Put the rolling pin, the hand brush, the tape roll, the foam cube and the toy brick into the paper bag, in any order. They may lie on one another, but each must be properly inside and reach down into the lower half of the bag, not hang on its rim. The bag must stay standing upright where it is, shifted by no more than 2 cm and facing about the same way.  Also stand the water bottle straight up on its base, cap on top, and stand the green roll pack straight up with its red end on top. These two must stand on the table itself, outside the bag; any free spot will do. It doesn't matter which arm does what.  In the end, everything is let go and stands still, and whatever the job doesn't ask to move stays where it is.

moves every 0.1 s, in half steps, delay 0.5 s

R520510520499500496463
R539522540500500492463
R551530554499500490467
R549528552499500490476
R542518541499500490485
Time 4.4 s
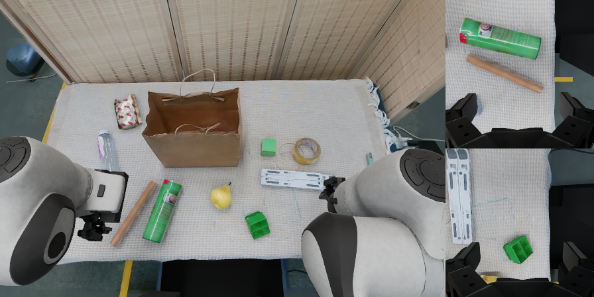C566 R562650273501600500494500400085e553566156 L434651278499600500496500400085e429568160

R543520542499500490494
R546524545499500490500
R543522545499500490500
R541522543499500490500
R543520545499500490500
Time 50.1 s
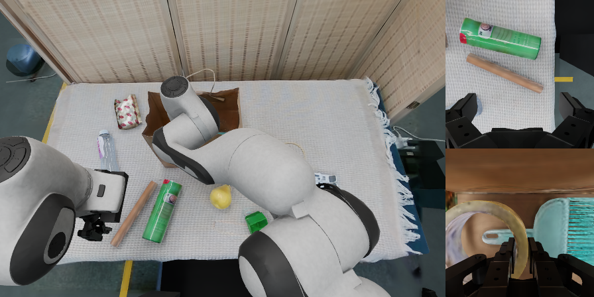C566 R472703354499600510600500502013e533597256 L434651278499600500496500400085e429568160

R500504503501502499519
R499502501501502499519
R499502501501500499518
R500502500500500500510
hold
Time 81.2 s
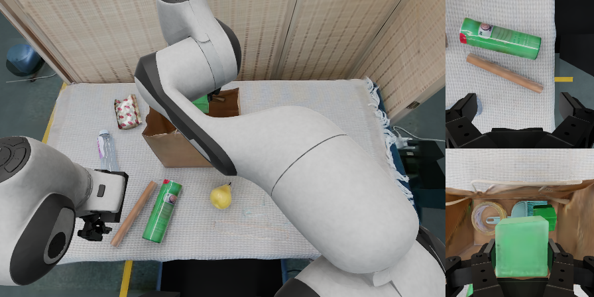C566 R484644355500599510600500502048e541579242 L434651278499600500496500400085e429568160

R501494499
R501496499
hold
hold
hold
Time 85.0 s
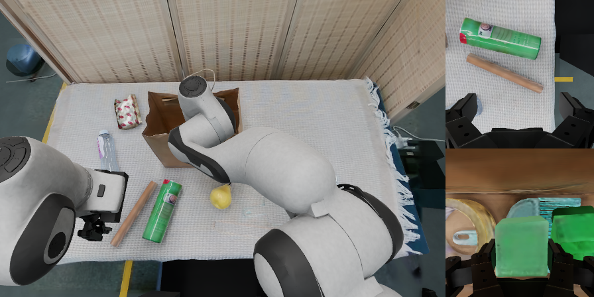C566 R483704355500600510600500502048e538593255 L434651278499600500496500400085e429568160

hold
hold
hold
hold
hold
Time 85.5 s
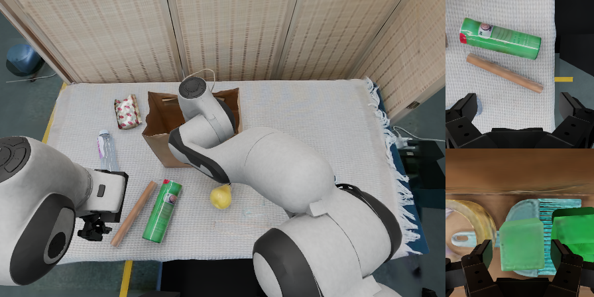C566 R483704355500599510600500502061e538593255 L434651278499600500496500400085e429568160

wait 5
R500470500
R500440500
R500420497
R500424494
R503444497
R503444500
R501434499
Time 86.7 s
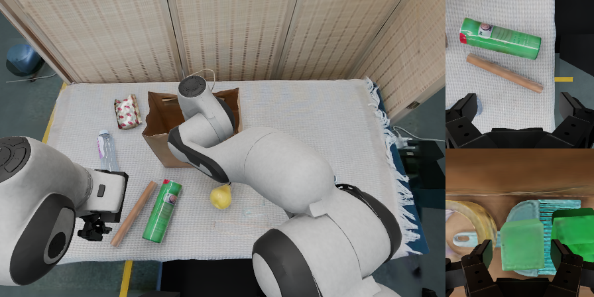C566 R483699356500599511600500502061e538592254 L434651278499600500496500400085e429568160

R500436497
R502436496 L498512504500492500471
R501438499 L497522508500484500471
R501440499 L495528510500484500475
R500436497 L497530511500480500485
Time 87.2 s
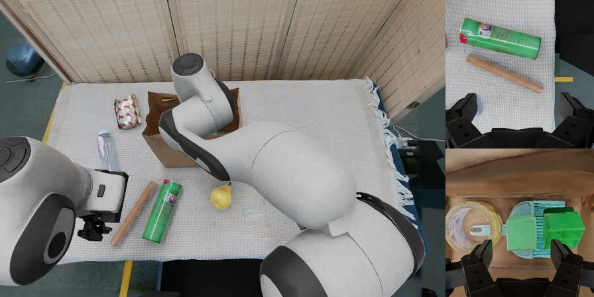C566 R483681355500599510600500503061e539585249 L434651278499600500496500400085e429567160

R503438497 L495532512501476499495
R504440499 L495534512500478500500
R518442490 L495536512500478500500
R529446482 L496536514501476501500
R534454481 L495534512503478500500
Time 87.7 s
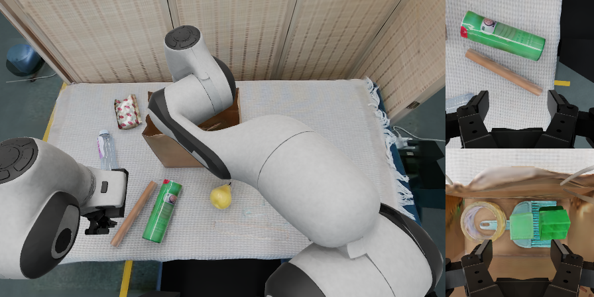C566 R482664355500599510600500503061e540581244 L433655280499600499510499400056e430566163

R544472474 L495534512500478500500
R554492468 L494532514500476500500
R557498468 L496532514500478500500
R554494468 L496534514501478499500
R554496465 L495534512501476499500
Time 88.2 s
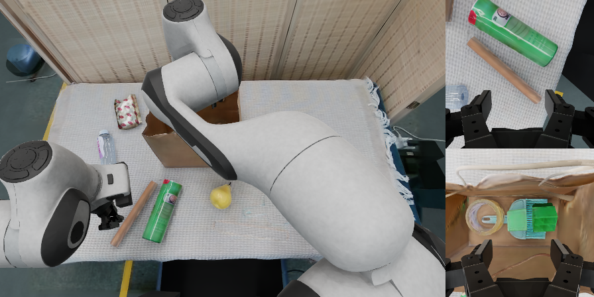C566 R487648353500599510600500503061e542576239 L431665283499600499531500405056e433563169

R556500469 L494534511500478500500
R558498469 L495534512500478500500
R556500466 L496534514501476501500
R554498468 L495534512501480501500
R556498466 L495536512500478500500
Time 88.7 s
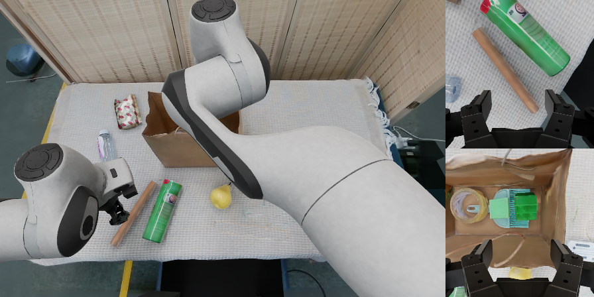C566 R501646345500600510600500503061e547569228 L429673286500600499551499414056e434561177

R556498466 L494534514501476499500
R556500466 L494532514500478500500
R556498469 L495534512500478500500
R553500469 L496532514501478501500
R551500470 L495530512501480501500
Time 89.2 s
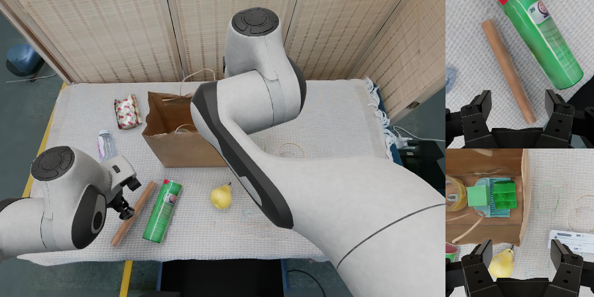C566 R516645337500600510600500503061e550563217 L428682289500600499568500427056e434559187

R531498480 L498518507500488500500
R522500486 L495512507500490500500
R523502487 L495512507500490500500
R529502485 L498516507500492500500
R521498487 L498514507501492501500
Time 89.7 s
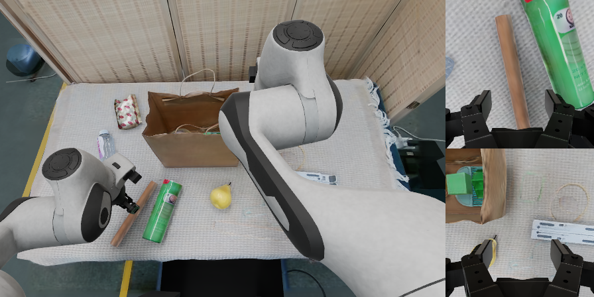C566 R530644329500600510600500503061e551560207 L427691292500600500582500442056e434559196

R515500489 L498508507501494501500
R513502491 L497508503500494500500
R516502491 L498510504
R515500492 L498508504500494500500
R515500492 L498508504500494500500
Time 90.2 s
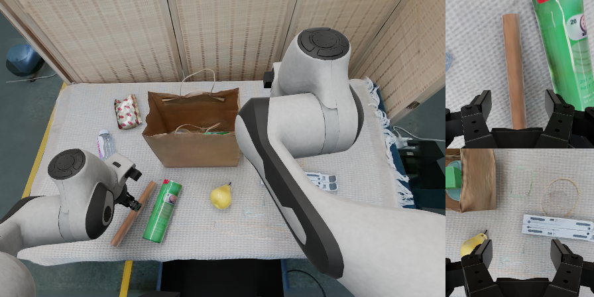C566 R536644326500599510600500503061e552560202 L426694293500600500586500450056e433559201

R510502493 L500504503
R504502496 L500502503
hold
hold
hold
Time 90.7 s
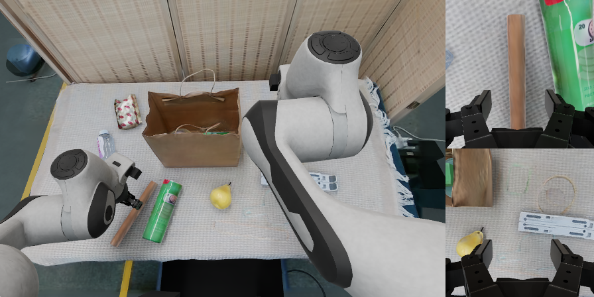C566 R539644324500599510600500503061e552559200 L426696293500600499589499454056e433559204

L492526488
L486552478
L483572475
L487564482
L491550490
L495530494
L496524498
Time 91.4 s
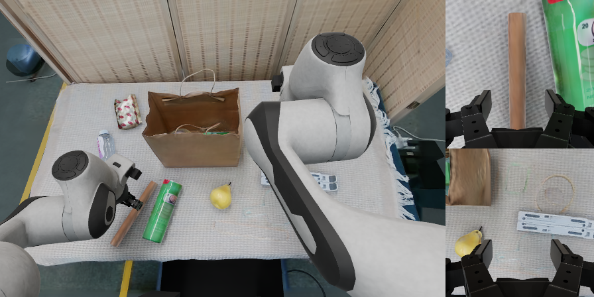C566 R539644323500599510600500503061e552559199 L424701291500600499589499454056e432559207

L500524500
L500528500
L499524501
L497516503
L497514500
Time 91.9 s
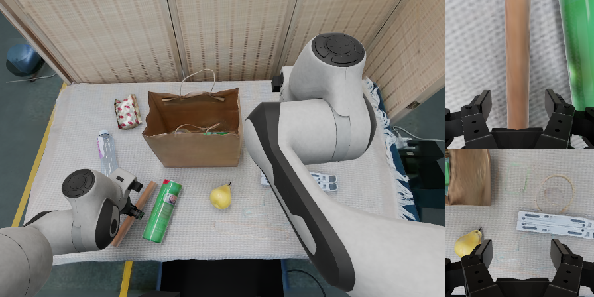C566 R540644323500599510600500503061e552559199 L423713288500600500589500454056e429562218

L497514500
L499514501
L499514501
L500508500
L500502500501500501460
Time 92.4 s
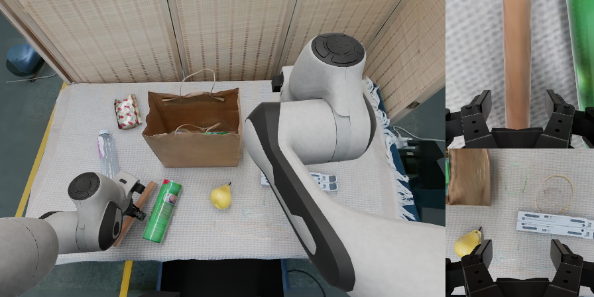C566 R540644323500599510600500503061e552559199 L423719288500600499589499454056e427563224

L499498501501500501460
L500498500500500500460
L499500499500500500460
L499500499500500500467
L499500499500500500472
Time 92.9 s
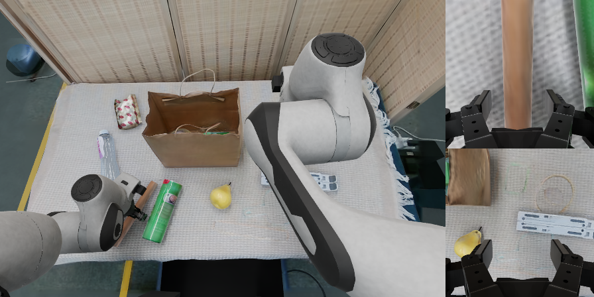C566 R540644323500599510600500503061e552559199 L422721288500600500589500454053e426565228

L499500499500500500472
L499500499500500500472
hold
hold
hold
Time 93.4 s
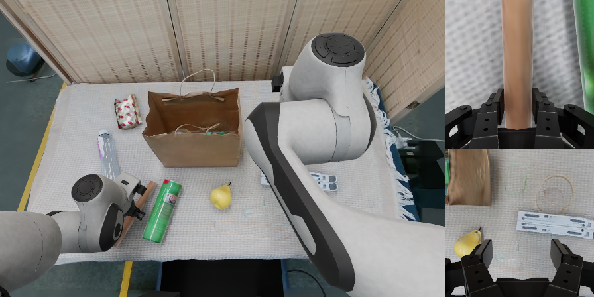C566 R540644323500599510600500503061e552559199 L422721288500600500589500454028e427564225

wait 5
L504468502
L507436502
L522408507500506500490
L533406510500510500490
L550418517499512499490
L557420522497514500490
L558420523497514500490
L558420523500514500490
L555422523500514500490
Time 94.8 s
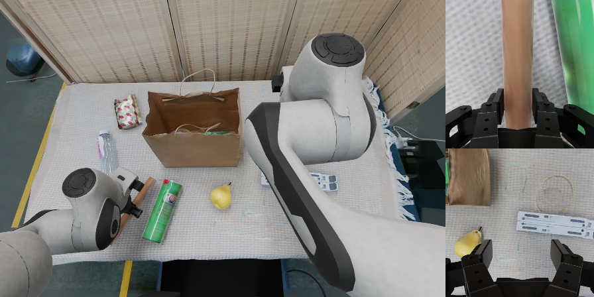C566 R540644323500599510600500503061e552559199 L426706290500600501587501451028e431560211

L557422522500516500490
L557420522497516500490
L557420522497514500490
L557420524499514501490
L557422527500516500490
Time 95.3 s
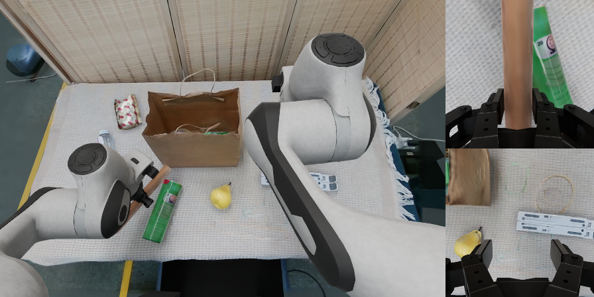C566 R540644323500599510600500503061e552559199 L441685295500600501579501439028e436559196

L556426536500516500490
L554432546499516501490
L548450554497516500490
L538462555499514501490
L527470548499510501490
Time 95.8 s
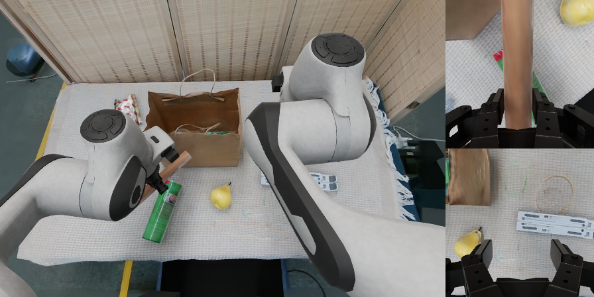C566 R540644323500599510600500503061e552559199 L456664302500600501569500427028e437559192

L527474551499510501490
L529480560499512501490
L525486564500512503490
L522492564500512503490
L520492565499512501490
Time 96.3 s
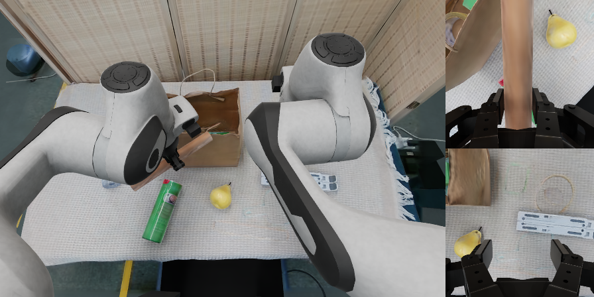C566 R540644323500599510600500503061e552559199 L468652314501600500558500419028e437559202

L518496565499510501490
L516500569499508501490
L518500565501510501490
L515500559500510500490
L509498537
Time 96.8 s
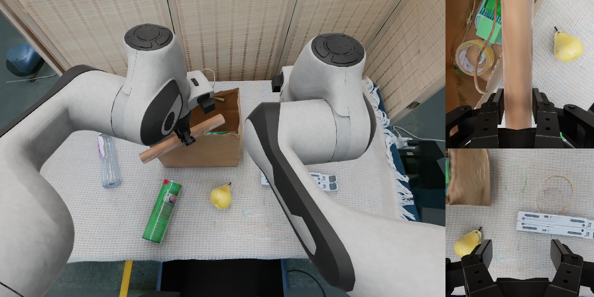C566 R540644323500599510600500503061e552559199 L475649329500600500548500412028e437562217

L505496530499504501490
L506496527
L507500532500504503490
L504502526
L505498520
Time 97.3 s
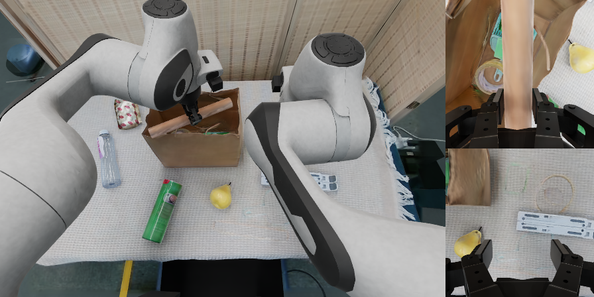C566 R540644323500599510600500503061e552559199 L479650344501600500541499409028e438567232

L503496516500502500490
L502498517
L502500517
L502498517500502503490
L501498513
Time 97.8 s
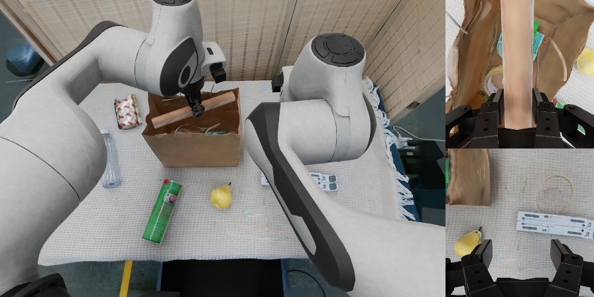C566 R540644323500599510600500503061e552559199 L480650350501600500538500408028e438570238

L500498506
hold
hold
hold
hold
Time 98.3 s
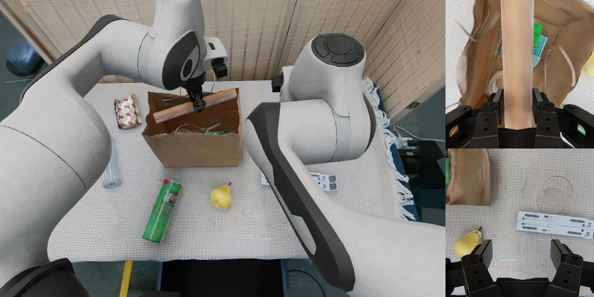C566 R540644323500599510600500503061e552559199 L481650353500600500536500407028e439572241

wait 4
L492522500
L483544496
L487568498
L496572498
L503560500
L501560501
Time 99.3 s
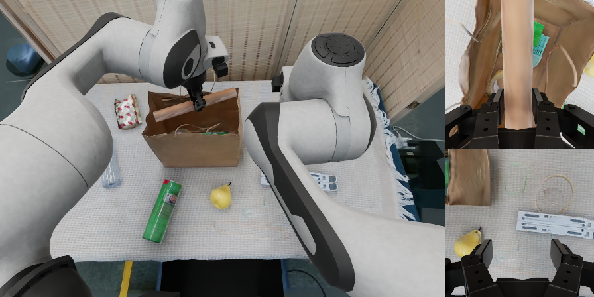C566 R540644323500599510600500503061e552559199 L480650353499600499537500407028e439573242

L500564503
L500562503
L501564501
L500562503
L501560501
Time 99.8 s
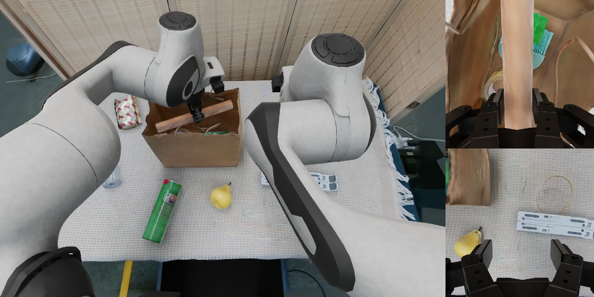C566 R540644323500599510600500503061e552559199 L479667353500600499536499407028e439574244

L501564501
L500558503
L499556501
L500534503
L501524501
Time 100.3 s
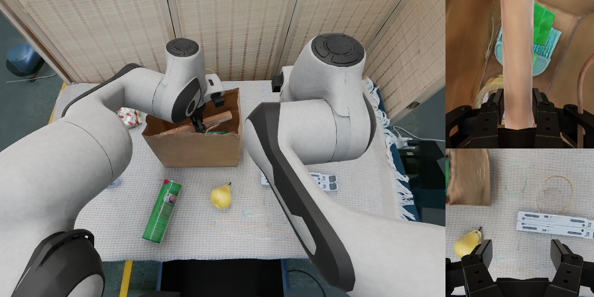C566 R540644323500599510600500503061e552559199 L479684353500600499536499407028e439578249

L501522501
L500530500
L500528500
L500516503
L501512501
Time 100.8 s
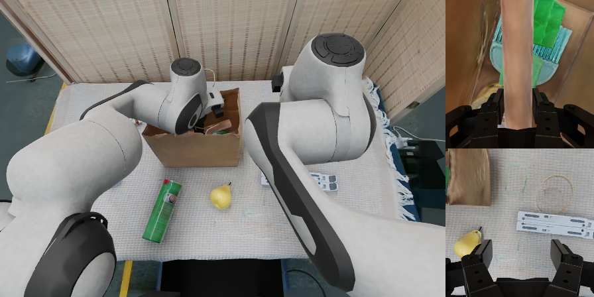C566 R540644323500599510600500503061e552559199 L479695353500600499536500407028e440582253

L501516501
L501518501
L500516503
L499510501
hold
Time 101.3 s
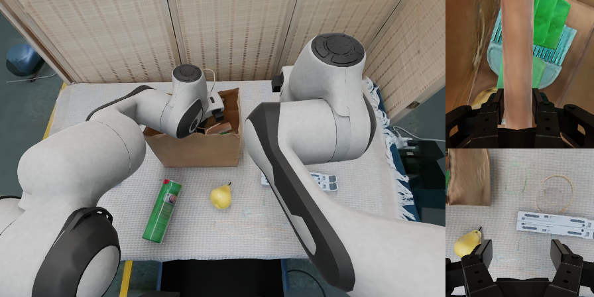C566 R540644323500599510600500503061e552559199 L479701353500600499536500407028e440583255

hold
hold
hold
L500500500501500499514
L500500500501500499511
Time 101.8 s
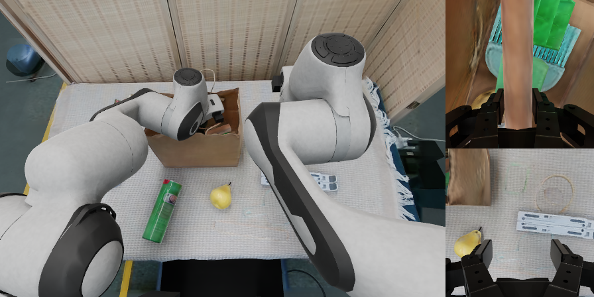C566 R540644323500599510600500503061e552559199 L478704353500600499536500407028e440584256

L500500500500500500511
hold
hold
hold
hold
hold
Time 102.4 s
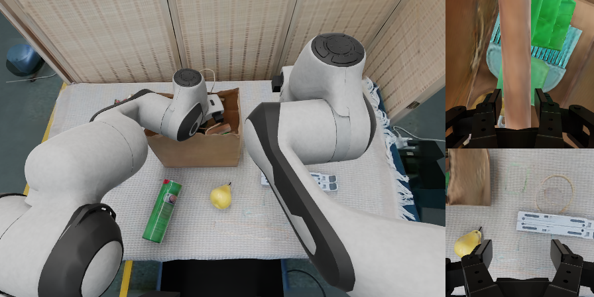C566 R540644323500599510600500503061e552559199 L479704353500600500536500407039e440584256

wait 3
L500470500
L500442500
L500410497
L500406494
L499408496
L499410499
L499408499
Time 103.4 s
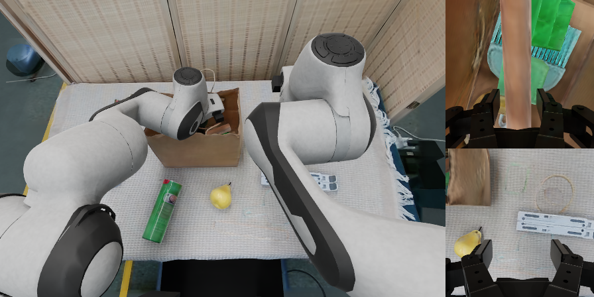C566 R540644323500599510600500503061e552559199 L479699354500600500536500407039e440583254

L500408497
L500408497
L500408497
L500412497
L500414497
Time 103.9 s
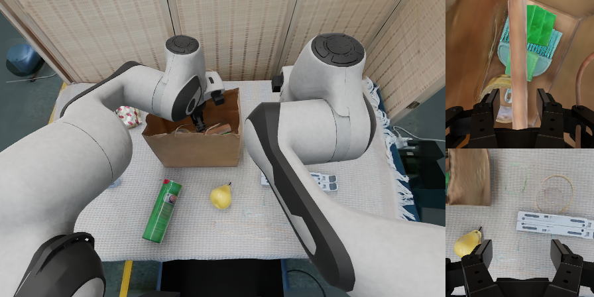C566 R540644323500599510600500503061e552559199 L479673353499600500537501407039e439575246

L501452499
L501488499
L501512499
L501506501
hold
